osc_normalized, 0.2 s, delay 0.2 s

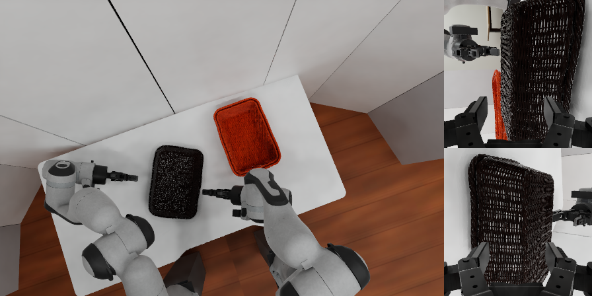R 380 -27 122, 36 80 -49, 21 44 87, 58. L 531 243 105, -40 -88 -24, 9 22 -97, 58. Camera 360 -69 1510, 12 -4 -99, -32 -95 0

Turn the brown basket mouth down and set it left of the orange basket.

[0.000, 0.001, 0.002, 0.000, 0.000, 0.000, -0.36, 0.003, -0.002, 0.000, 0.000, 0.000, 0.000, -0.37]
